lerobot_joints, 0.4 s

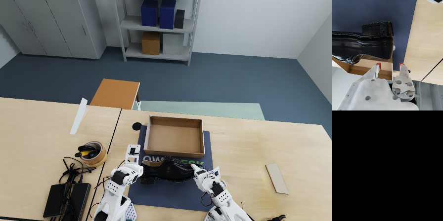R joints -40 -59 50 57 -13, 156 -87 78, 53 33 -78, -75 -24 -61, 39. L joints 20 -52 17 92 116, 140 144 129, 49 -19 -85, 5 98 -19, 35. Camera -76 33 766, 63 2 -78, 7 -100 3
{"right_j1.pos": -39.8, "right_j2.pos": -58.9, "right_j3.pos": 49.9, "right_j4.pos": 56.6, "right_j5.pos": -13.0, "right_grip.pos": 34, "left_j1.pos": 19.6, "left_j2.pos": -51.6, "left_j3.pos": 16.9, "left_j4.pos": 92.2, "left_j5.pos": 116.0, "left_grip.pos": 31}

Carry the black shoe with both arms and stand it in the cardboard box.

{"right_j1.pos": -37.9, "right_j2.pos": -72.4, "right_j3.pos": 69.6, "right_j4.pos": 35.8, "right_j5.pos": -2.6, "right_grip.pos": 0, "left_j1.pos": 21.8, "left_j2.pos": -50.7, "left_j3.pos": 15.5, "left_j4.pos": 93.4, "left_j5.pos": 124.3, "left_grip.pos": 30}
